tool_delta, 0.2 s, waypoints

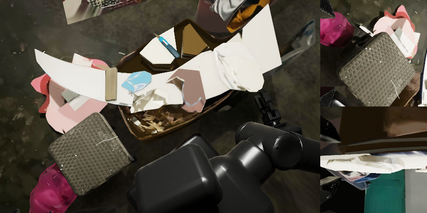R 486 1090 308, -26 20 94, -10 -98 18, 37. L -465 939 -190, 3 87 50, 100 1 -7, 82. Camera 1142, 0 98 22, 100 0 0

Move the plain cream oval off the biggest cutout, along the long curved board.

R500503507500500500499 L500500500500500500500
